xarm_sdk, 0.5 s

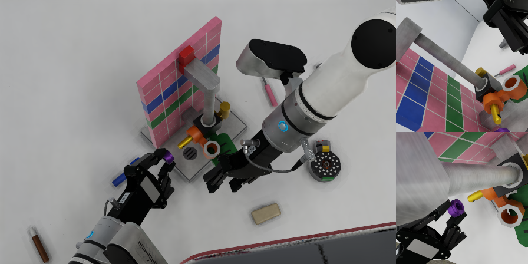R 276 -16 126, -19 52 -83, 3 -84 -53, 36. L 333 75 102, 76 -55 -34, -59 -37 -72, 22. Camera 100 55 831, 35 -6 -93, -16 -99 0
right.set_servo_cartesian([276.0, -16.4, 125.8, -147.3, 8.2, 7.5])
right.set_gripper_position(499)
left.set_servo_cartesian([332.8, 75.1, 102.5, -115.2, -37.0, -110.0])
left.set_gripper_position(299)

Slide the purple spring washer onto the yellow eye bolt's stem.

right.set_servo_cartesian([275.9, -16.4, 125.8, -147.4, 8.2, 7.5])
right.set_gripper_position(511)
left.set_servo_cartesian([336.4, 71.0, 102.2, -115.3, -36.9, -109.8])
left.set_gripper_position(0)
